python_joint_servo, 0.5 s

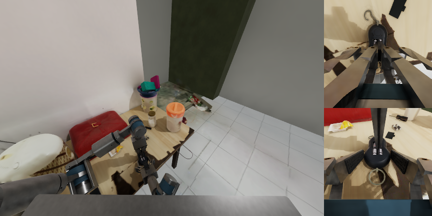R joints 112 -104 -145 -73 -22 50 40, 416 137 19, 73 37 -58, 44 -90 -1, 69. L joints -121 -95 144 -85 -23 107 -84, 438 145 40, 0 -1 -100, 43 -90 1, 0. Torso joints 28. Base. Camera 49 1 777, 79 0 -61, 1 -100 0
right.servo_j([1.950, -1.811, -2.527, -1.276, -0.380, 0.881, 0.707])
right.gripper.move(0.069)
left.servo_j([-2.110, -1.666, 2.520, -1.487, -0.397, 1.860, -1.468])
left.gripper.move(0.000)
torso.move(0.028)
base.move(0.000, 0.000, 0.000)

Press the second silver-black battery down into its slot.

right.servo_j([1.950, -1.811, -2.527, -1.275, -0.381, 0.881, 0.707])
right.gripper.move(0.028)
left.servo_j([-2.113, -1.667, 2.520, -1.489, -0.399, 1.866, -1.473])
base.move(0.000, 0.000, -0.003)
